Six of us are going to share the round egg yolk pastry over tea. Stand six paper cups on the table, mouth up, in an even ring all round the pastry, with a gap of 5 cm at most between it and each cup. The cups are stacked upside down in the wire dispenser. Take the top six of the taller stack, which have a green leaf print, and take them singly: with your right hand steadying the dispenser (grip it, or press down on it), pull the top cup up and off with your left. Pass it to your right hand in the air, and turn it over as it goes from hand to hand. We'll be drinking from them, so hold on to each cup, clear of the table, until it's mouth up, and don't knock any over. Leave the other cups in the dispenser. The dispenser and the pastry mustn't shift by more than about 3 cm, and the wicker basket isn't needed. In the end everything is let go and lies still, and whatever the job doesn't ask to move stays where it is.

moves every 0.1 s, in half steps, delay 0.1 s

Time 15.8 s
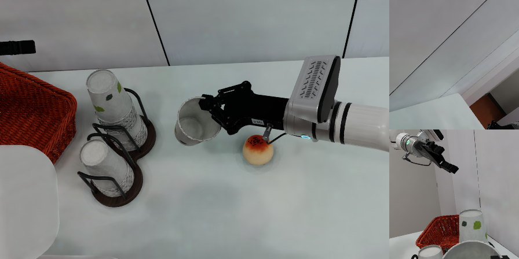C560 R478650346410524536539509592003e555600272 L421617355590535525541442430062e340591282

R514566493484506465498 L502526500565524518500
R514564495482508465498 L500554498541516511500
R512552501484506471498 L496574496529510508500
R508542501486504475498 L500574498524510506500
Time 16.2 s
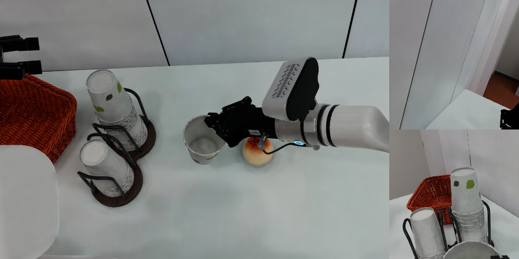C560 R480664344420548535546512588003e559595272 L421625355590535525534479408062e343596282

R506534502489504479498 L500566496518508505500
R502538502495502484498 L502558498518508505500
R504544504497502490498 L502550498518508503500
R500544498496502494498 L502546498514506503500
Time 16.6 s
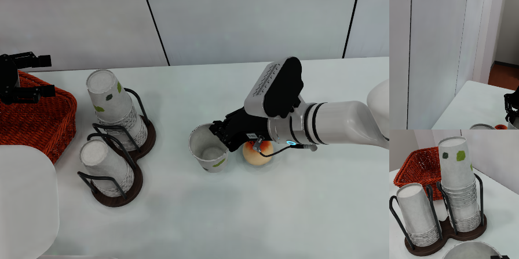C560 R482671345427558534549511586003e559592275 L420636355590535525529493405062e346601282

R496534496496500496498 L504536498512504503500
R496518498 L502520498506502502500
R498514498 L500516498
R498518496 L500516500
